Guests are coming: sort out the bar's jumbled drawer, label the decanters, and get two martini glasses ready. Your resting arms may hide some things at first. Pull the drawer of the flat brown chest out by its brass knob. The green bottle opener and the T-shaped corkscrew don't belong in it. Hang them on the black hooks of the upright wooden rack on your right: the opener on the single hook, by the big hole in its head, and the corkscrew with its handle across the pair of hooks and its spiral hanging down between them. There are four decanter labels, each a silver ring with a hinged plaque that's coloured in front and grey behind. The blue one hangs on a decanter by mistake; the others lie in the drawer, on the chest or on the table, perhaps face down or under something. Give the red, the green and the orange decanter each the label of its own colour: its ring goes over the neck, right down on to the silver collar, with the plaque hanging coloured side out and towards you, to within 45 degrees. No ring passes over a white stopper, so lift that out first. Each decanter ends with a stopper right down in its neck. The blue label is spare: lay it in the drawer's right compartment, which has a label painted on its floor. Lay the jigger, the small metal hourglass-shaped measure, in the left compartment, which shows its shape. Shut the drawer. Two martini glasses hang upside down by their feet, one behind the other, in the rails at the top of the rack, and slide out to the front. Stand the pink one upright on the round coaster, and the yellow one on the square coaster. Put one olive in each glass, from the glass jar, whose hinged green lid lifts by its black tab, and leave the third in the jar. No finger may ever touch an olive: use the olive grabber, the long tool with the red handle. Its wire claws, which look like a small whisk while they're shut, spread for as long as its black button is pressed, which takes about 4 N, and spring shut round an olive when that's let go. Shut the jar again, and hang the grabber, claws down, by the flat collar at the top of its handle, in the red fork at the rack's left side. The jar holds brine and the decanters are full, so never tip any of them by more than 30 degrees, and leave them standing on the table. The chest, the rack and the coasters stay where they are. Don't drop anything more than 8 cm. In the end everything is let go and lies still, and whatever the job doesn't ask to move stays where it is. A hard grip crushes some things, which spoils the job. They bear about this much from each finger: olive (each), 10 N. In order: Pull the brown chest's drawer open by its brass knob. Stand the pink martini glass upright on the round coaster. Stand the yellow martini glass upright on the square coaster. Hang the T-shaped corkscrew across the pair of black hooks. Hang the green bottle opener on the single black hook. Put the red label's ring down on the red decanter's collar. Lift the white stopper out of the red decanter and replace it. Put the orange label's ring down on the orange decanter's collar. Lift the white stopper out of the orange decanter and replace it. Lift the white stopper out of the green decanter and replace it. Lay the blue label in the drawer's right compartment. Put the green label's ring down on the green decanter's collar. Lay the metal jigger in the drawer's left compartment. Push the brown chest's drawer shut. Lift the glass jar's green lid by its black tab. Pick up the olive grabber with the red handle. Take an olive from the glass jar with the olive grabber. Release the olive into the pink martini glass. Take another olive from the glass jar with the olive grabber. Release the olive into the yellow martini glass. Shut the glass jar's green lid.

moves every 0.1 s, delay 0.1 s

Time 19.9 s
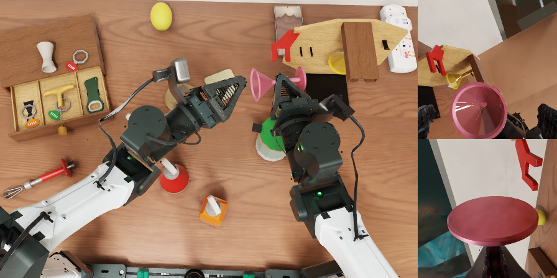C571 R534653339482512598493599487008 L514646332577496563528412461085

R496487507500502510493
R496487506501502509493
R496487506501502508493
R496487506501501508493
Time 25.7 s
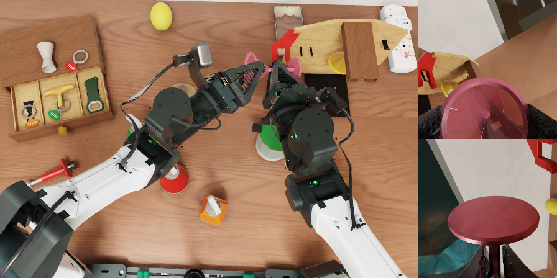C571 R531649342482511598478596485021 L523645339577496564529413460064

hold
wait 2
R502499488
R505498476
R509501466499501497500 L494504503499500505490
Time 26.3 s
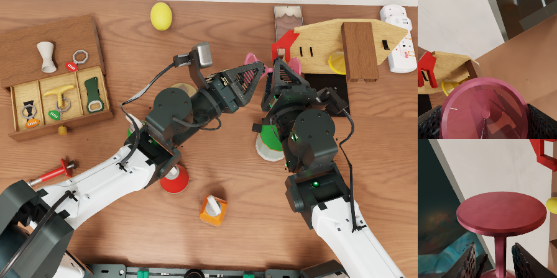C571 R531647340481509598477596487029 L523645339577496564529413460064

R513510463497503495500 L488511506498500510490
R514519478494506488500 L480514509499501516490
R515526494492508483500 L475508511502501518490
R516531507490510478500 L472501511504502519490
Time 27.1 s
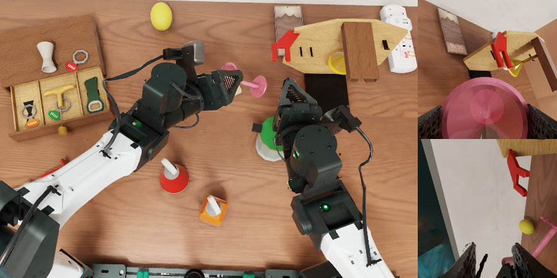C571 R538651333495522597502598478029 L512664344570537561563428470064

R519516513493511474500 L474499512506504521490
R519516512492511474500 L474500514506504521490
R519516511492511474500 L473505516505503522490
R519515511492511474500 L473513517503502523490
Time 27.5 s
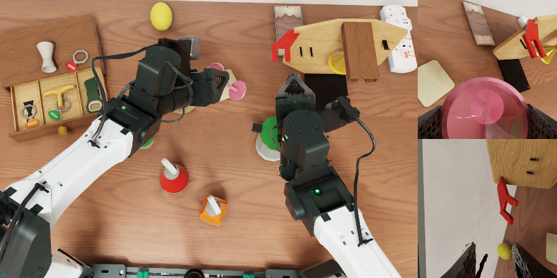C571 R542655337510528595523593470029 L505668346562553558577445467064

R520516511492511474500 L472520518502502524490
R520515511492512473500 L470523519501501525490
R520515510492512473500 L468521519501501525490
R519513510492512474500 L468520520502500525490
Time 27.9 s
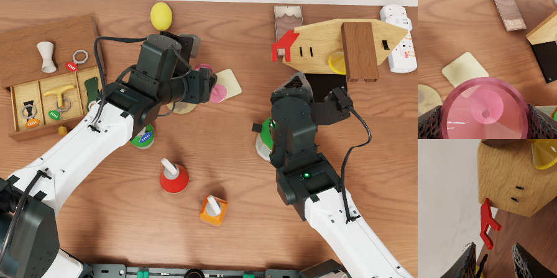C571 R547659340526531591542582460029 L498675349549568554587465465064

R519513510492512474500 L468520520502500525490
R519513510492512474500 L468521519501500525490
R520514509491512474500 L467522518500500524490
R521514508491512473500 L473521516501499518490
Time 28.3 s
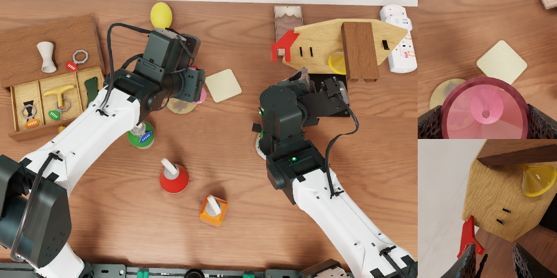C571 R551662344541529586555567450029 L491683353531579552592488463064

R522513508491512473500 L478521513501499513490
R522515508490512473500 L485521509501498507490
R523516507489513473500 L489522507501498504490
R522516507488513473500 L489518503500498502490
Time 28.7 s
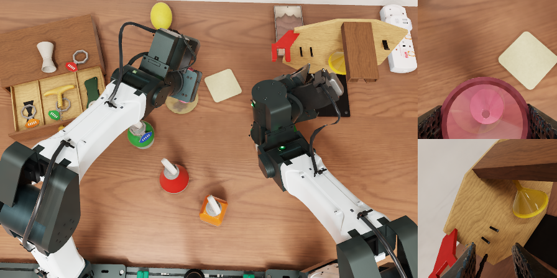C571 R554665348555522581565550442029 L488688357523581554592500462064

R524516506488513473500 L488519498497498503490
R525517506487514472500 L487519496496498502490
R525519505486514472500 L488516497497497502490
R524521505484514472500 L488515497497497502490
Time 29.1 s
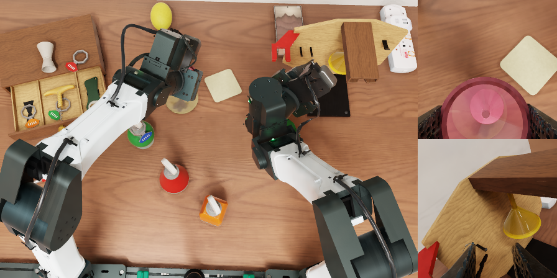C571 R558667352566511574568532434029 L488689358522580555592501461064

R524521505483513473500 L488515497497497502490
R524518506484511479500 L490513497497498501490
R522516507485508484500 L494508499
R519512507489505490500 L498503499
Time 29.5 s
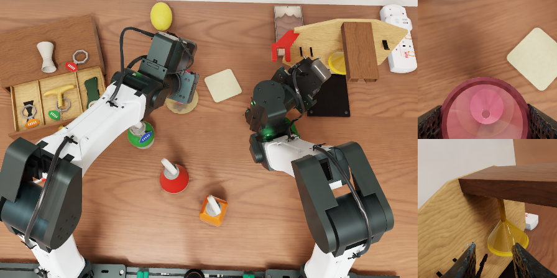C571 R563669354574502567566514427029 L485692357520582554593502463064

R514510504493503494500
R512511504495502496500
R512511505496501497500
R513512507496501498500
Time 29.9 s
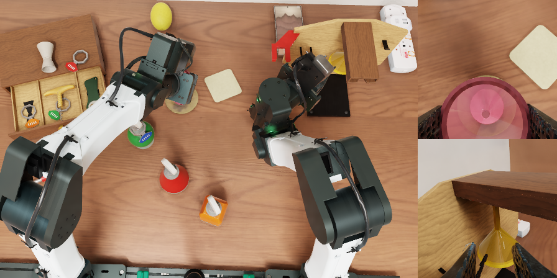C571 R566669356577500564564505423029 L485693357520582553593502463064

R513511507496501499500
R511511508497500499500
R508512507497500499500
R507513505497499499500
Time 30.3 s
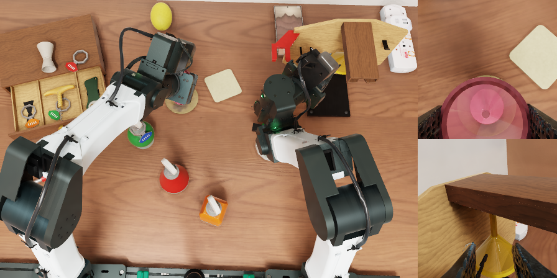C571 R569669357578500563563504422029 L485693357520582553593502463064

R505512503497499500500
R506512503497499500500
R506511502
R506511502
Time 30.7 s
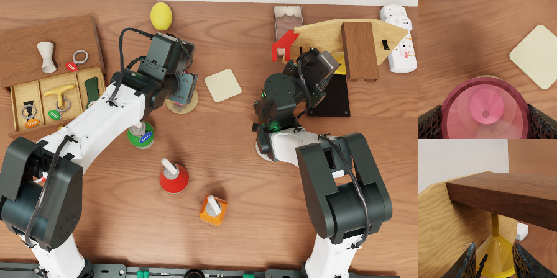C571 R569669358577500563563503423029 L485693357520582553593502463064

R504511501
R502509501
R501507500
R501504499
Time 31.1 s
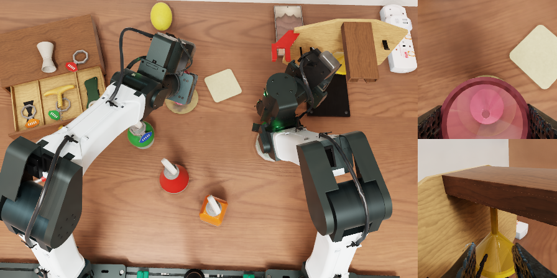C571 R570671358577501564564501423029 L485693357520582553593502463064

R501503499
R500502499
R500502498
R500502498
R501502499
R500502498
R500501499
R501502499
R500501499
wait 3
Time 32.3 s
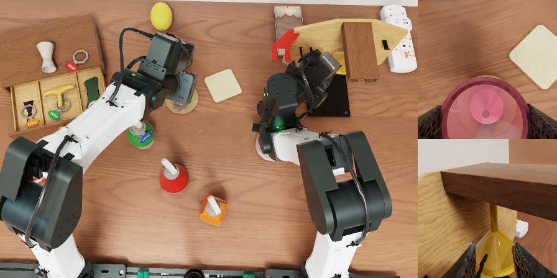C571 R571672358577501564564501423029 L485693357520582553593502463064

R506500504 L500501501
R511501509 L500503501
R519500515 L500507500
R522497522 L500510499
R520491526503499500500 L499510499
R518488527504498500500 L499509500
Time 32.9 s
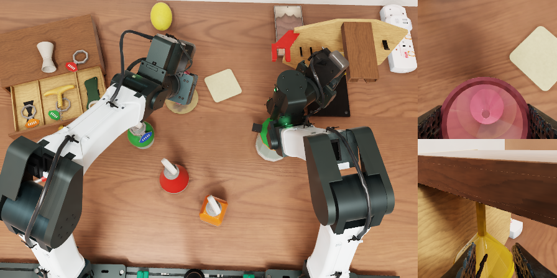C571 R578675360579503562562498421029 L485694357520582554593502463064

R509488520504498500500 L500507500
R503490514503498500500 L500507499
R502492509 L500507499499500501523
R503492508 L499507500499500501523
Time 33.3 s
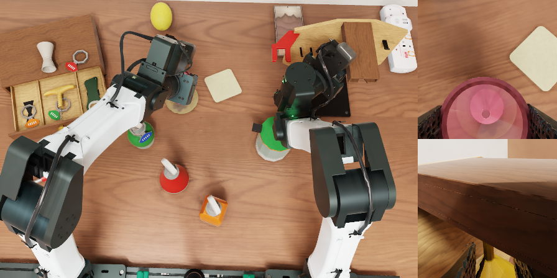C571 R581674364578502563563500422029 L485694357520581554593501463065

R503492507 L499507500499500501519
R503492507 L499507499
R502493505 L500507499
R502495503 L500507499
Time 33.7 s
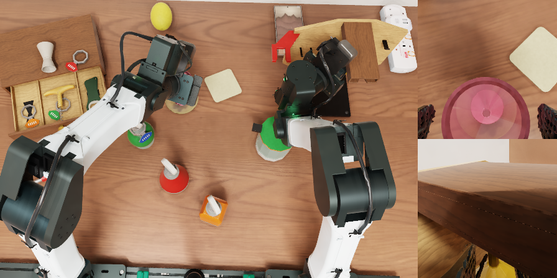C571 R581673366578502563563501422029 L485694357520581555593501463085

R501497502 L499506499
L499503499
hold
hold
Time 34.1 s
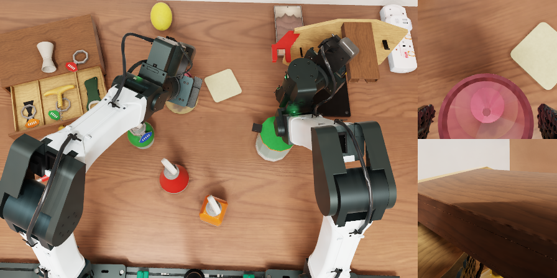C571 R581672366578501563563501422029 L485696357520582554593502463085

L499491498
L499482496
L499482497
L501472500
L501464502504500498500
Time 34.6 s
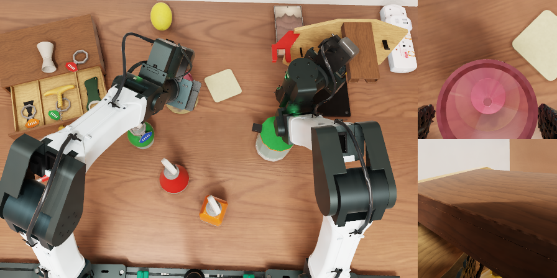C571 R581672367578501563563501422029 L484698355518584550593502463085

L502459503505500498500
L504453507508500496500
L505451508509500496500
L504454507508500496500
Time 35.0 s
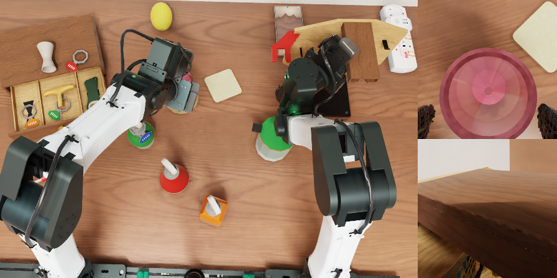C571 R581672367578501563563501422029 L483696353517586548593502463085

L503457507508500497500
L503458506508500497500
L503458506508500497500
L503459507508500496500
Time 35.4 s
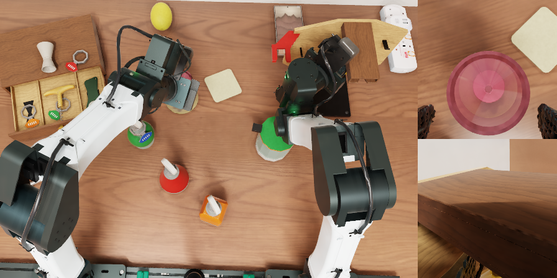C571 R581672367578501563563501422029 L482693353517586548593502463085

L503461507508500496500
L503464507507500497500
L503466506507500497500
L504466507507500497500
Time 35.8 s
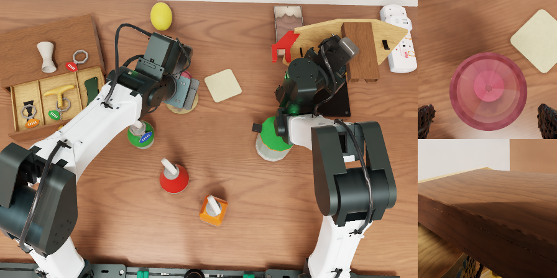C571 R581672367578501563563501422029 L482692353517586548593502463085

L504467507507500497500
L503470506507500497500
L501481503504500498500
L500494501
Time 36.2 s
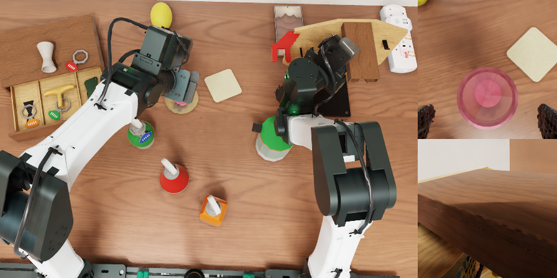C571 R581672367578501563563501422029 L483684354520582553593502463085

L500502500
L500505499
L500504500
L500504500
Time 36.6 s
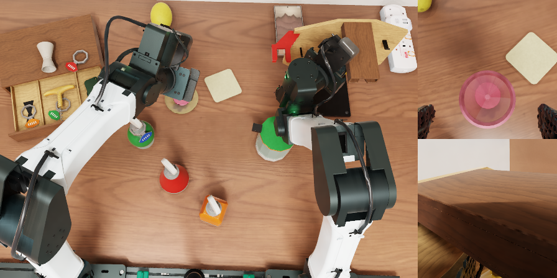C571 R581672367578501563563501422029 L483682355520582554593502463085

L500504500
L500504500
L500504500
L500504500
L500504500
L500504500
R500500500500500500470 L504501496500500495500
R500500500500500500470 L508498492501499489500
R500500500500500500491 L513495486501499482500
R500500500500500500492 L514493477500499478500
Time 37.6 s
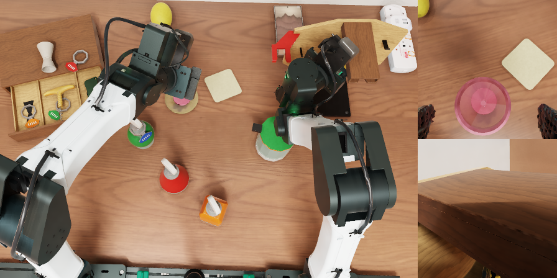C571 R581672367578501563563501422008 L485682355524580556593497464085

R500500500500500500492 L516485475502500475500
R500500500500500500492 L516483474502500473500
L517486473500500473500
L517489472499500473500
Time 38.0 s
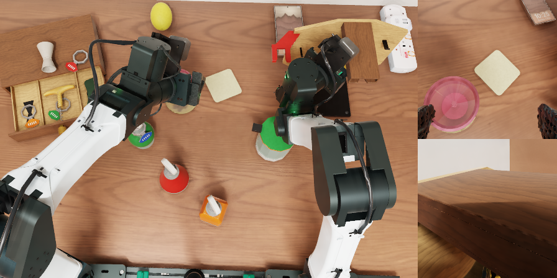C571 R581672367578501563563501422008 L491677350543568560590476463085

R497498498 L517490471498500473500
R495495497501499500492 L517490470498501473500
R494493493 L516490471498501474500
R493491488502499500492 L517491470497501474500
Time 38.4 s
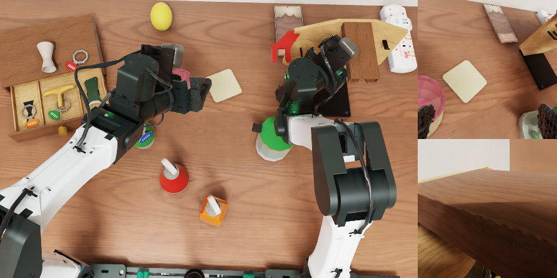C571 R581672367578501563563501422008 L495672346559551563580454462085

R494491481 L519492469497502474500
R496492474 L519493468497502474500
R496492466 L517494469496501474500
R496492460 L515495470496501475500
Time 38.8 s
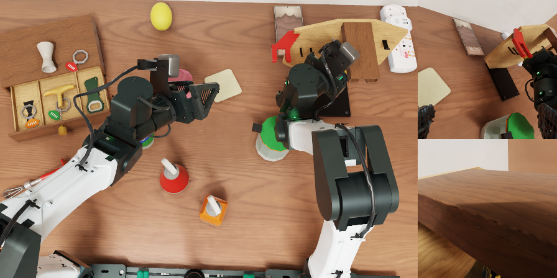C571 R581672363577501564564501423008 L500667340571530564564435459085

R496492453 L514495472496501475500
R496492450 L513496473496501476500
R496492463 L508504480494500484500
R496492463 L508511483492500486500
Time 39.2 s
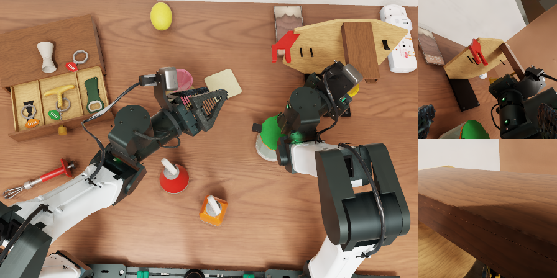C571 R581672350577501564564501423008 L506659332578506562543422454085

R496492459 L508511485494499484500
R496492465 L506513487494499488500
R495492464503499502492 L507518495492498493500
R494493460503498503492 L508515501493498496500
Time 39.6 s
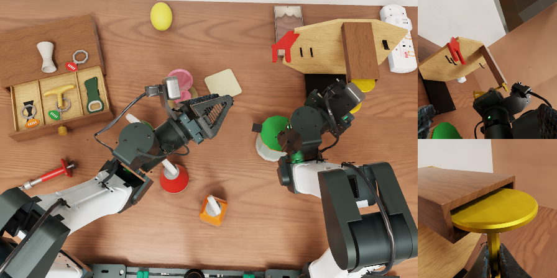C571 R581672341577501563563501423008 L509657329579494561530416454085

R487492458505493508492 L512511506495498497500
R481492463506488512492 L515505510497499498500
R476491470509485517492 L511497508
R474491477510483521492 L506497503
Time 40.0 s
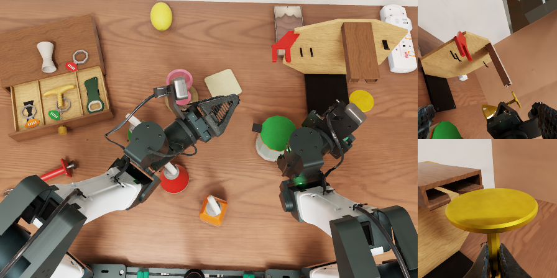C571 R577671329573507568568502427008 L513661331578496562528413459085

R472493483510482524493 L503500500
R471494486510482526493 L503502499
R470496489508484528492 L503502499
R470497491506485529493 L502502499
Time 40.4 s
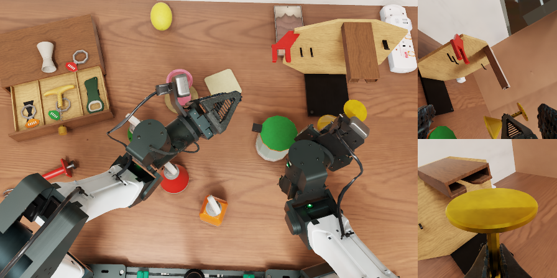C571 R571669324561516578576516437008 L513660332578495563527413459085

R469493495506487530493 L502501500
R468484501507488532493 L501500500
R468482504506490533493
R468483505505491533493
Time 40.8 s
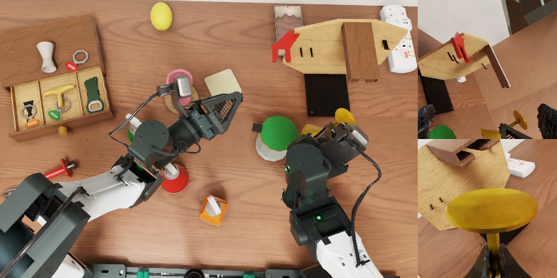C571 R563672320544534583576535446008 L514661332578495563527413460085

R468485506503492532493
R469486506501493532493
R470486508499495532493
R470487510498496531493
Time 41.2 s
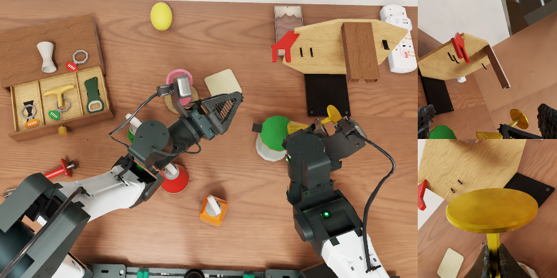C571 R555670322527547584567554448008 L514661332577495563527413460085

R472489511496498530493
R473489511495498530493
R473489513494500530493
R473488513493500529493
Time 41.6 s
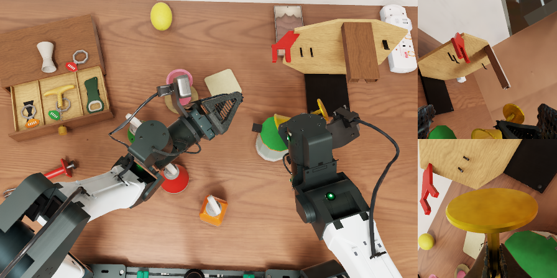C571 R548670325512560579551565444008 L514661332577495563527413460085

R473489514492501528493
R473489515492502528493
R473489516491503528493
R473489516490504527493
